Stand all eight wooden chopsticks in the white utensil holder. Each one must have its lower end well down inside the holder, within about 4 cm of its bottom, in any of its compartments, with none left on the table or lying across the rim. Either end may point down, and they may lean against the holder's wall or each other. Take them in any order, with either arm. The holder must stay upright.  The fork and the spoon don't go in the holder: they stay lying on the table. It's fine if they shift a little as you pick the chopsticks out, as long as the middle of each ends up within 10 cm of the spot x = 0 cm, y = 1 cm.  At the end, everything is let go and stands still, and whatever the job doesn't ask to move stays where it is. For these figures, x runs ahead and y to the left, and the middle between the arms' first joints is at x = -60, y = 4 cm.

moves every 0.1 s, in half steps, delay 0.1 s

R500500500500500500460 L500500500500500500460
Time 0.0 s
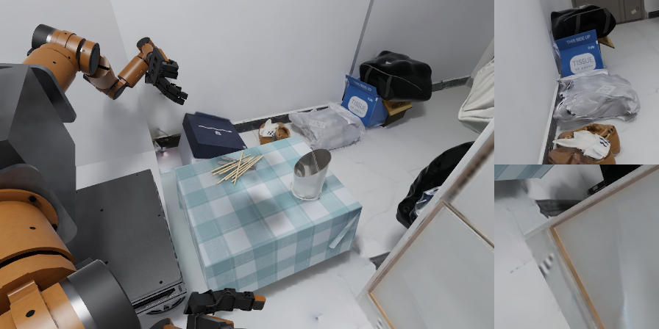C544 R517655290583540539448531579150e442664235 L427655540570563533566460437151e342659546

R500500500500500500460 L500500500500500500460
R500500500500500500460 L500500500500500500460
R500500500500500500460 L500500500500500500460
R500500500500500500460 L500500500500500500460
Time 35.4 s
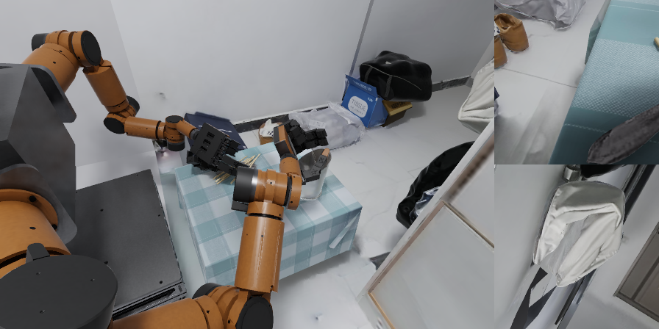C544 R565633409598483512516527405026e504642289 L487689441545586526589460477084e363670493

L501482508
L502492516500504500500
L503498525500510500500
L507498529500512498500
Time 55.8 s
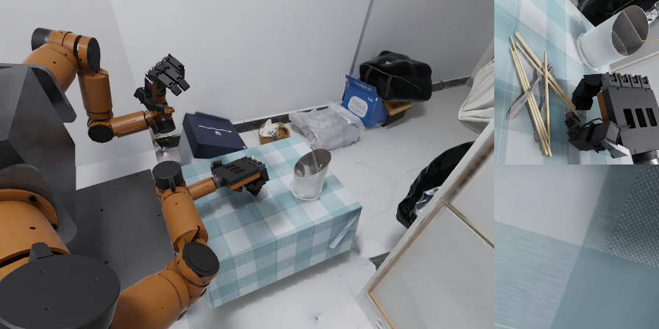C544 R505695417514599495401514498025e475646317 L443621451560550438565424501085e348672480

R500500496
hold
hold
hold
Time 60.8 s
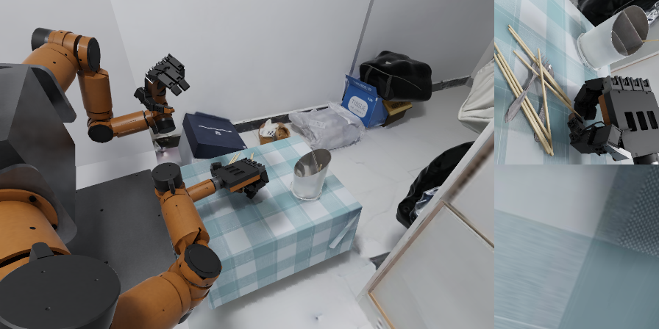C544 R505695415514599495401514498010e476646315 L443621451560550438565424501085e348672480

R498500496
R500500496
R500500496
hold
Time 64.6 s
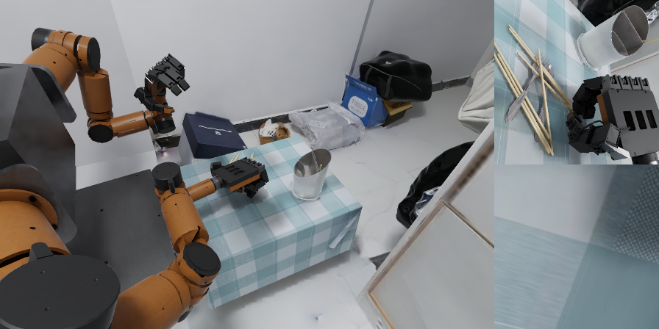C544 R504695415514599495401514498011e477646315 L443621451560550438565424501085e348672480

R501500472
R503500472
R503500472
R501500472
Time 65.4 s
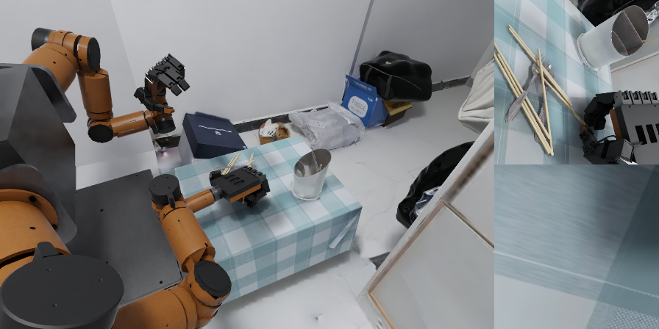C544 R505695404514599495401514498010e483650306 L443621451560550438565424501085e348672480

R501500472
R501500472
R503500472
R503500476e516498482
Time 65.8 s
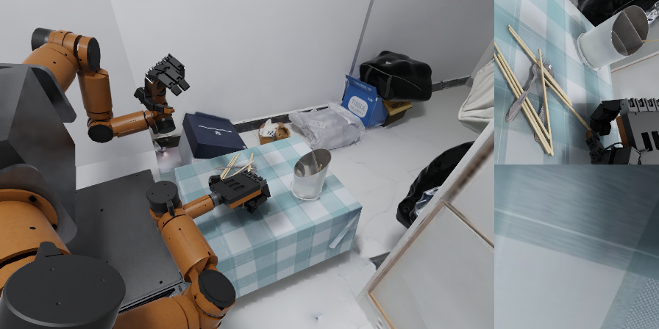C544 R505695397514599495401514498010e485651301 L443621451560550438565424501085e348672480

R500500478e516498486
R502500486
R501490490
R501478490
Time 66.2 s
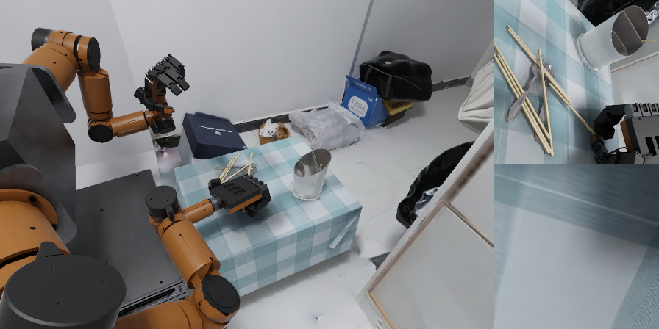C544 R505694394515599494401514498010e488650299 L443621451560550438565424501085e348672480

R501474490
R501474490
R501474490
R501476492
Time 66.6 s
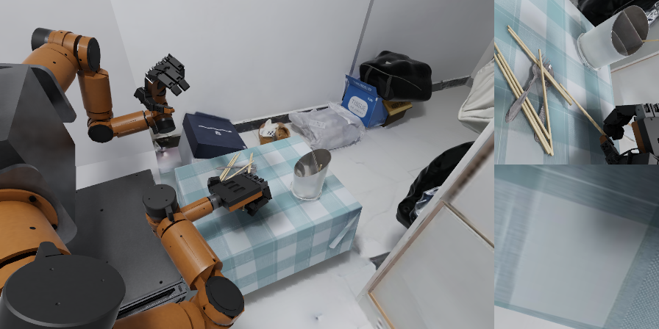C544 R505688392515599494401514498010e490649298 L443621451560550438565424501085e348672480

R501480494
R500490496
hold
hold
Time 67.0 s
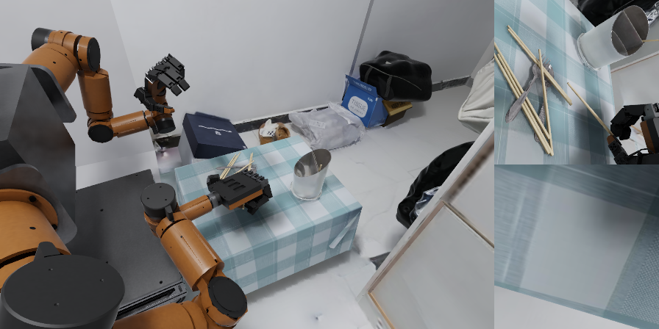C544 R505686391515599495401514498010e491649298 L443621451560550438565424501085e348672480

hold
R502498502e502500498
R509490511502496496500e504498496
R516476520505492492500e509496493
R525464527507492489500e511496491
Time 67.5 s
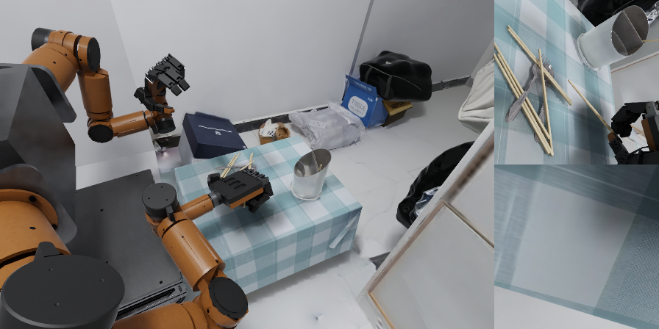C544 R508682394519598498402519495010e492648296 L443621451560550438565424501085e348672480

R532452536510490485500e513494489
R536440538508486481500e518492486
R540428541509484477500e520490482
R544418543509482475500e520490480
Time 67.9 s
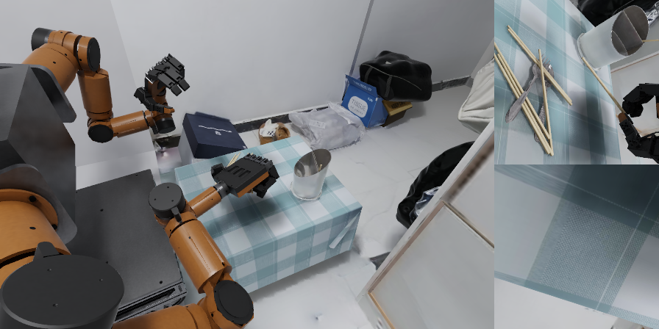C544 R514670402531595506406532487010e495646294 L443621451560550438565424501085e348672480

R544410541509482471500e523488478
R542404537508480465500e523486476
R541400533504480460500e525486475
R539400526503482458500e525484475
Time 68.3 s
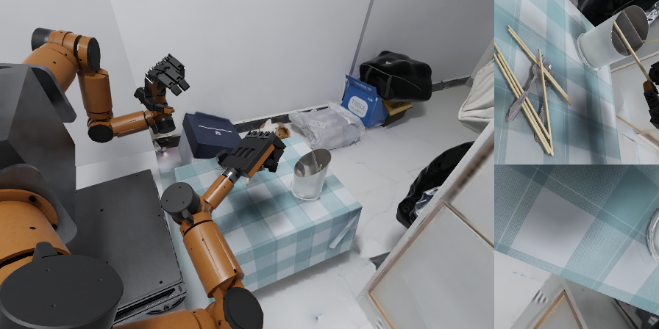C544 R524646412556581519424559474010e501643288 L443621451560550438565424501085e348672480

R534400522501480456500e525484473
R528404515497482453500e523482470
R527412507493484451500e523482470
R524422503489486451500e521482470
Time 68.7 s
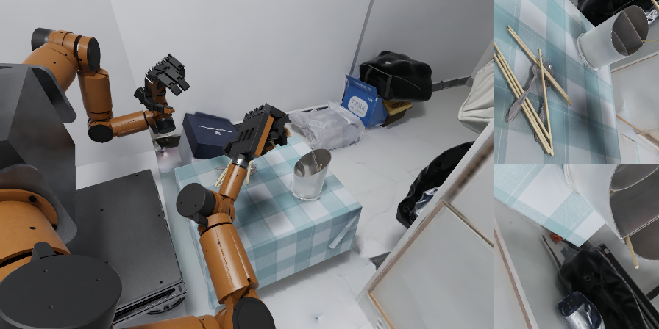C544 R530627415578556526455581462010e506640282 L443621451560550438565424501085e348672480

R527430497486488448500e521480470
R525442493483490450500e520480468
R528454487481494450500e517480470
R532464483477496451500e517480470
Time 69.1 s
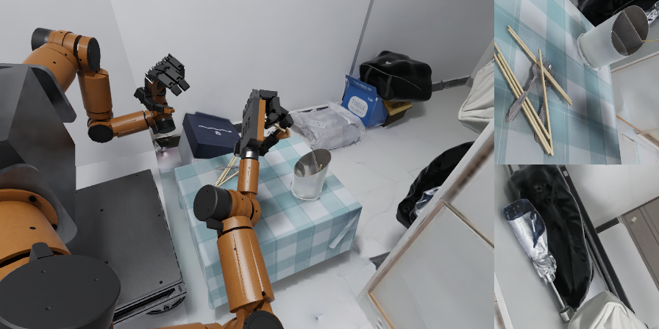C544 R534616414592530527487586450011e509636276 L443621451560550438565424501085e348672480

R536474480475498453500e515482470
R539480476477498457500e513482471
R543488473476502461500e511482471
R546494469476504465500e511480473
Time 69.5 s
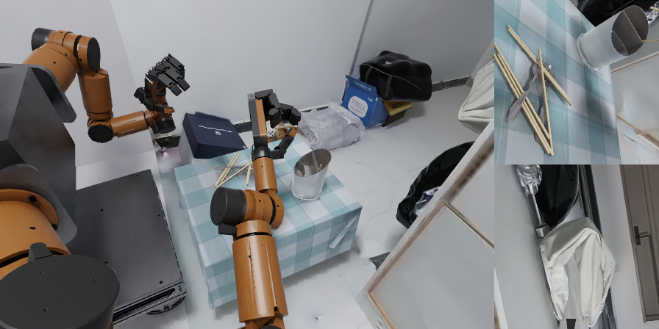C544 R542612409597503524514574435011e512633270 L443621451560550438565424501085e348672480

R546498467475504467500e509484475
R546498467477506471500e506488479
R542500468481506476500e506488481
R537500472482506478500e506490485
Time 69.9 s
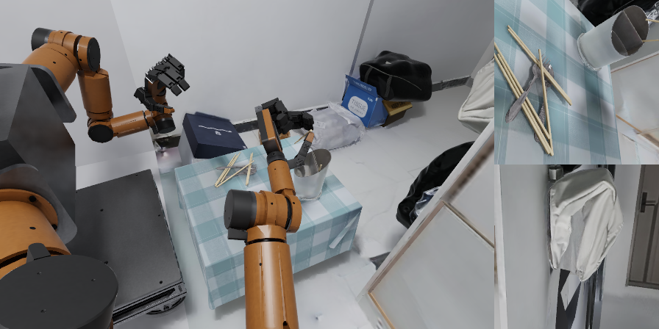C544 R552612402596484522527557422011e514629266 L443621451560550438565424501085e348672480

R533502475485506486500e503492488
R524500483491504489500e503494490
R513500489495502493500e501496494
R504500496e500498498
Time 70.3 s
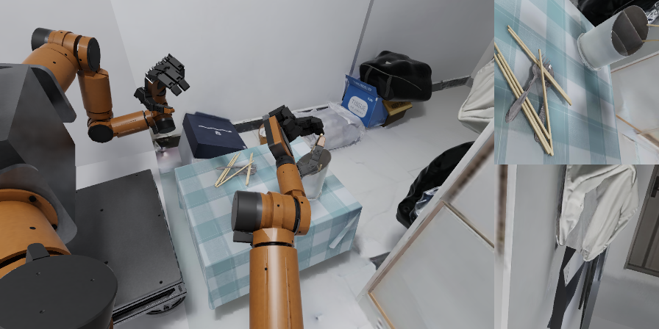C544 R557612398595478520529548417011e514628264 L443621451560550438565424501085e348672480

hold
hold
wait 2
R505520511498500502500e499502510
R514568538487504509500e498506538
